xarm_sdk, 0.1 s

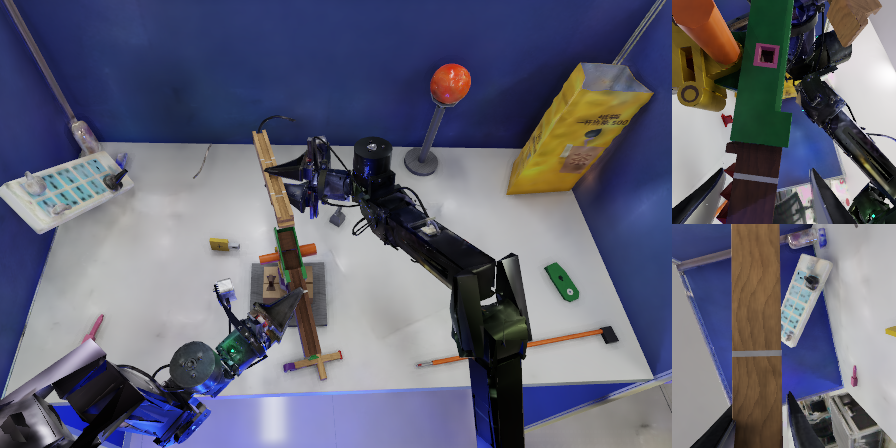R 504 41 219, 22 97 -11, -26 -5 -97, 26. L 295 0 168, 68 -73 10, -19 -3 98, 54. Camera -2 9 853, 54 -10 -84, -6 -99 8
right.set_servo_cartesian([504.5, 41.1, 218.9, -96.3, 13.7, -14.3])
right.set_gripper_position(250)
left.set_servo_cartesian([295.2, 0.4, 167.6, 84.1, -9.1, 43.8])
left.set_gripper_position(525)

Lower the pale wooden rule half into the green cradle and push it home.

right.set_servo_cartesian([504.4, 40.9, 219.1, -96.3, 13.7, -14.2])
right.set_gripper_position(149)
left.set_servo_cartesian([294.4, -1.0, 169.3, 84.1, -9.1, 43.4])
left.set_gripper_position(217)
